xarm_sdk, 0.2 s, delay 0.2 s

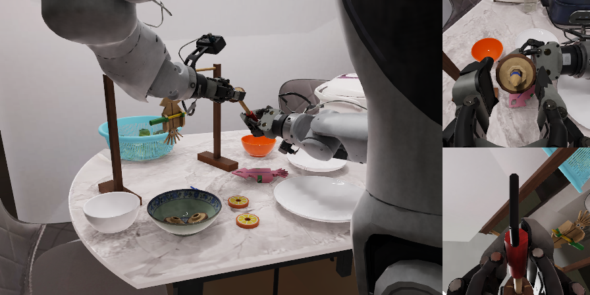R 490 -128 165, 100 5 -1, -4 74 -67, 7. L 457 -51 244, 3 -96 -26, -100 -3 -1, 44. Camera -193 560 407, 71 -63 -32, -66 -75 0
right.set_servo_cartesian([489.6, -127.9, 165.0, -90.6, 47.6, -87.5])
right.set_gripper_position(52)
left.set_servo_cartesian([457.5, -51.4, 244.2, -177.2, -74.8, -91.2])
left.set_gripper_position(309)

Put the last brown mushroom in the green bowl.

right.set_servo_cartesian([489.6, -127.7, 165.0, -90.6, 47.5, -87.5])
right.set_gripper_position(0)
left.set_servo_cartesian([453.8, -3.6, 289.4, -177.8, -73.7, -89.4])
left.set_gripper_position(231)
